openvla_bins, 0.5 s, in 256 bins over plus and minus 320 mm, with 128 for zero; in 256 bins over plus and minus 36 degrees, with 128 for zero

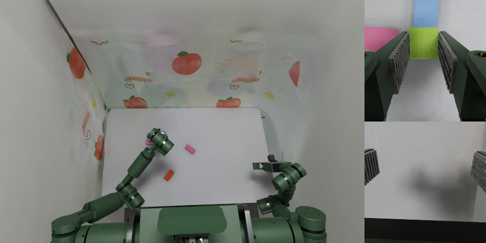R 431 231 1156, -4 13 99, 100 -5 5, 85. L -130 113 1295, 1 17 99, 100 -7 0, 28. Camera 1271, 0 -43 -90

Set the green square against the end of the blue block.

128 128 128 128 128 128 255 128 132 134 128 130 145 81
